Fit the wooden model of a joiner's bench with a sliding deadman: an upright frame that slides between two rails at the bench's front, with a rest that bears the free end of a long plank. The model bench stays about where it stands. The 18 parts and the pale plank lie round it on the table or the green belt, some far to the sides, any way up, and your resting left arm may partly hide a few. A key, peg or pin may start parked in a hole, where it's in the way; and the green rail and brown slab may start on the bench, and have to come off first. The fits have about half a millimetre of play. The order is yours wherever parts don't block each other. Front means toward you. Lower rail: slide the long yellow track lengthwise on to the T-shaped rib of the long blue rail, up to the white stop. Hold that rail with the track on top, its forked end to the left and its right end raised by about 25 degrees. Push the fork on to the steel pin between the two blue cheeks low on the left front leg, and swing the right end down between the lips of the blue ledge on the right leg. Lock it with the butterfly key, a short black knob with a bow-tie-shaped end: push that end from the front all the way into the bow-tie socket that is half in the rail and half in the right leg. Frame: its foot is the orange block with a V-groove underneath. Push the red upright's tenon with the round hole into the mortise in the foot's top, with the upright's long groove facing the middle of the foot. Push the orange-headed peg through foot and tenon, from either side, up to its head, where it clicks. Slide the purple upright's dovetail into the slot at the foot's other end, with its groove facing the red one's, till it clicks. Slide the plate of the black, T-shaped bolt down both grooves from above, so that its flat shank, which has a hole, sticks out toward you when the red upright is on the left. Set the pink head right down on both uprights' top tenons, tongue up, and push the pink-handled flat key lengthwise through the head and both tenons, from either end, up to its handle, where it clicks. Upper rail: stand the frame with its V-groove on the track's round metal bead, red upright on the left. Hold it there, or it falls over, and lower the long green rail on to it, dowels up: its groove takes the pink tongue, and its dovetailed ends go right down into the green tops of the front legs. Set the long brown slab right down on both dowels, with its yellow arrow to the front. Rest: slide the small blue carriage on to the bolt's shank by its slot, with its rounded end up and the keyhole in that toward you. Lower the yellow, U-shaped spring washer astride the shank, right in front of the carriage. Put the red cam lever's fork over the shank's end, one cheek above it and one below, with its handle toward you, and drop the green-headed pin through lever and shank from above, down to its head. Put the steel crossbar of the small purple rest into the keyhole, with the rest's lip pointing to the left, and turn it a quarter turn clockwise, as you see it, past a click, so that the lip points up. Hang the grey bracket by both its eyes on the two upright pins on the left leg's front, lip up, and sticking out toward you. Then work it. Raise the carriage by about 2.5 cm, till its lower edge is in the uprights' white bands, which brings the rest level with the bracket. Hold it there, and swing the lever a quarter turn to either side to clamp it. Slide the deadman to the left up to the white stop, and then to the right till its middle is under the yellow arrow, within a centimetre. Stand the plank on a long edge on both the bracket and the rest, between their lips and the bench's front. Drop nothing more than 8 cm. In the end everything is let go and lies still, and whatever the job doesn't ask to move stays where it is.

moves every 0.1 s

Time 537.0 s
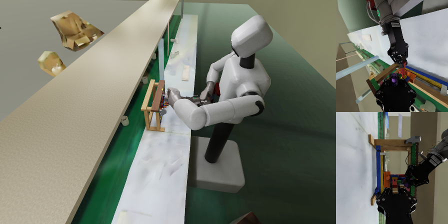C546 R512703467401499485501400500016e606670543 L509692471498569573483571432016e532614351

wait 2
R500498501 L500498499500500499490
R500495501 L499494500499500497490
R500491500 L498490500499500496490
R499488500 L497487501499500496490
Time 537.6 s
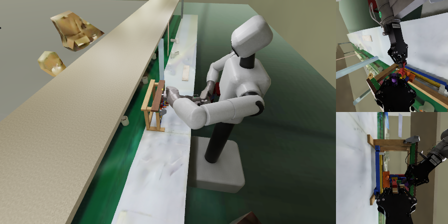C546 R512701467401500485500400500016e606669544 L509690470501570572486571431016e532613352

R499487500 L496486502499500495490
R500487501 L496486502499501495490
R500488501e506498503 L496488502499500496490
R500490500e507500502 L496490501499500497490
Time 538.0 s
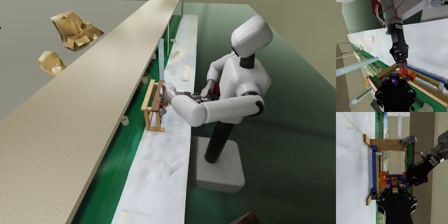C546 R512697467401500485500400500016e606668545 L508686471507571570491570430016e532611353

R501494500 L497493501
R500497500 L498496501
R500498501 L499498501
R500498500 L499498501
L499498501
R501498500 L499499501
L499499501
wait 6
R500499505500500500504
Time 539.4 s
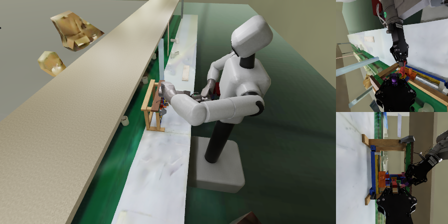C546 R512696467401500485500400500015e607668545 L507685471508571570491570430015e532611354

R500499509
R500500512
R499500513
R497500515
